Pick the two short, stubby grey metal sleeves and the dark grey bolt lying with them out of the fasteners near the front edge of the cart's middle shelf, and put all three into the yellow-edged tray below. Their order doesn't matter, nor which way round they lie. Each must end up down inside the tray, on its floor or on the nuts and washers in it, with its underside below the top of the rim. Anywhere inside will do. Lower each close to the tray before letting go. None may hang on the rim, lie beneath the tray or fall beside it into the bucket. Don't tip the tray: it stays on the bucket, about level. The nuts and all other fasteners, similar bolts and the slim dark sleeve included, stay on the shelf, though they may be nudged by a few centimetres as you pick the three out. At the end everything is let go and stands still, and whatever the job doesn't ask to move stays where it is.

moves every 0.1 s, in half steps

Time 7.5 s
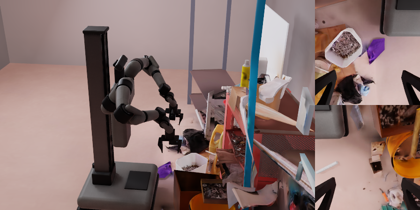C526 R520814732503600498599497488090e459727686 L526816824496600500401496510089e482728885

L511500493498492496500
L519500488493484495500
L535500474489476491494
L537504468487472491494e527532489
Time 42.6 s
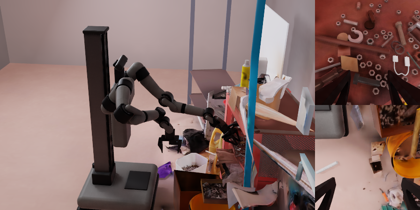C526 R520814732503600498599497488090e459727686 L627820770568563462450501413050e514763810

L501502508
L499506508e499508506
L498504504
L501504506
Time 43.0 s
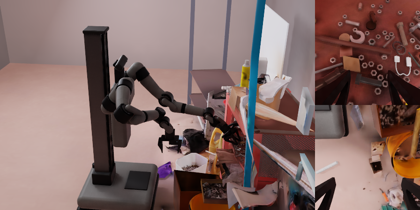C526 R520814732503600498599497488090e459727686 L627820771568562462451501413050e514763811

L499506506
L498506504e499504506
L498504500
hold
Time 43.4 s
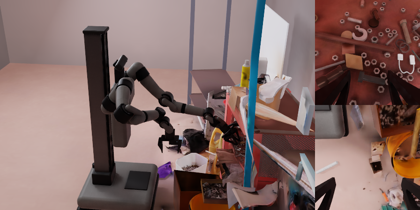C526 R520814732503600498599497488090e459727686 L627820772568563463451501413050e514763811

hold
hold
L498508498
L496514498
L496514498e498508500
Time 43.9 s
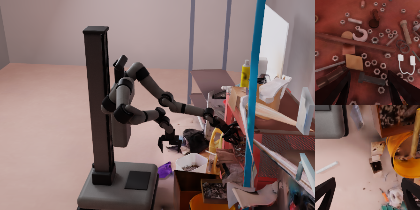C526 R520814732503600498599497488090e459727686 L628820772569562463451502413050e514763810

L496512498
L494512499500500500460
L494512499500500500460e499508508
L494512503500498502464e501502506
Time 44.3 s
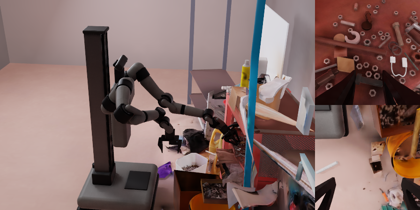C526 R520814732503600498599497488090e459727686 L627820769569561461450501413036e513765810

L498514516502498504466
L500510514502498502466
L497512510502498502466
L495490513
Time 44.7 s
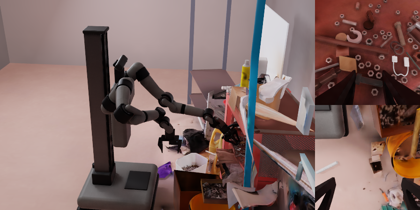C526 R520814732503600498599497488090e459727686 L627820770568562461450500413036e514765810

L492468515
L494464521
L497474525
L498490516
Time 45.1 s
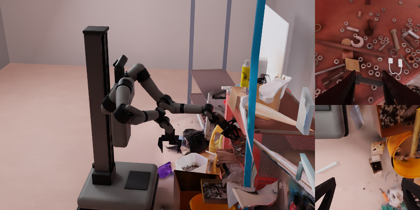C526 R520814732503600498599497488090e459727686 L625813771568562461450500413036e512770814

L497502510
L499508510
L501504510
L501502508
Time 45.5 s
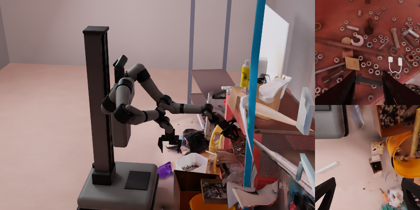C526 R520814732503600498599497488090e459727686 L625813771568562461450500413036e511771815

L501504508
L501502508
L501502508
L501502508
L501502508
L501502508
L501502506
hold
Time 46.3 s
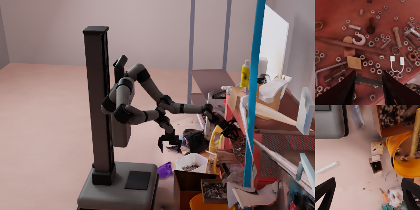C526 R520814732503600498599497488090e459727686 L625814772568562462451501413036e511772815

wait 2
L479502496500502500490
L459502490500504500490
L440512486500506502490
L430524489502506504490
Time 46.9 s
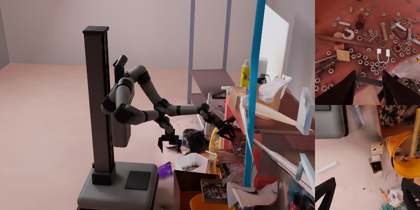C526 R520814732503600498599497488090e459727686 L619812769568562460448501414036e507779818

L441522490
L446528484500506502490
L445532478500508502490
L441540474500508502490
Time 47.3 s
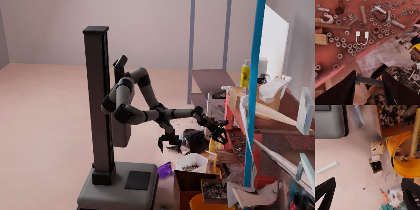C526 R520814732503600498599497488090e459727686 L607816765565563457444501417036e500788821

L449550473500506504490
L457556471502506504490
L462556468502508502490
L466556465500508500490
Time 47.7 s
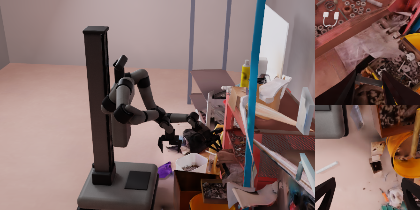C526 R520814732503600498599497488090e459727686 L597826758561564453439500421036e494793821

L466564469502506502490
L464566468502506502490
L466562465502508500490
L468558463500508500490
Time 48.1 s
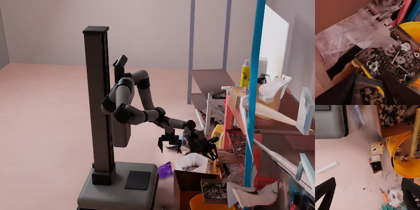C526 R520814732503600498599497488090e459727686 L590839752558565451435501424036e491796820

L466556462500508502490
L465554460502506502490
L465554460502506500490
L472542465500506500490
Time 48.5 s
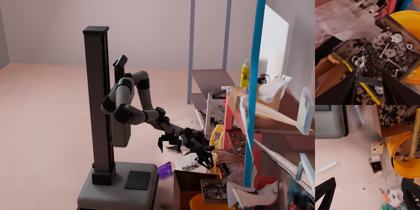C526 R520814732503600498599497488090e459727686 L584849746556566450432501427036e489797817

L472544467500506500490
L474548465500508500490
L474550465500508500490
L481546472500506502490
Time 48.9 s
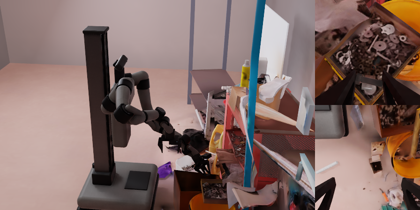C526 R520814732503600498599497488090e459727686 L578860740553567448429502430036e489796813

L494536479
L500528482
L504526485
L508524483
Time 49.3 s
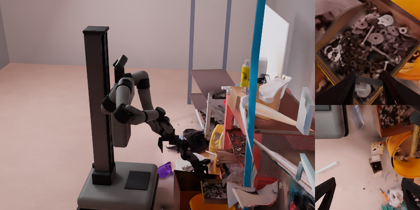C526 R520814732503600498599497488090e459727686 L576868738552568448428501430036e490794809

L508520485
L506516481
L504502481496504498514
L500492480496504498511
